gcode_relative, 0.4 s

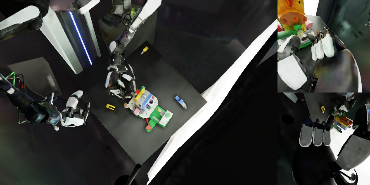R 326 -259 177, 1 99 -14, -55 12 83, 54, tips 35 114 71, 39 35 78, 22 74 5, 36 74 -9, 47 74 -25. L 433 -64 71, 87 19 -46, 17 -98 -9, 20, tips 44 -95 74, 42 -47 76, 28 -73 16, 41 -70 3, 56 -67 -11. Camera 691 -271 1244, -19 19 -96, 70 71 0

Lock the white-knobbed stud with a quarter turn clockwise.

T1 G91 G1 X0.0 Y0.0 Z0.0 A0.0 B0.0 C0.0 S59.9
T2 G91 G1 X1.0 Y1.1 Z0.9 A1.3 B0.7 C0.2 S0.0
T2 M100 (thumb) -0.1 2.2 -0.6
T2 M100 (index) -0.1 -1.6 -0.6
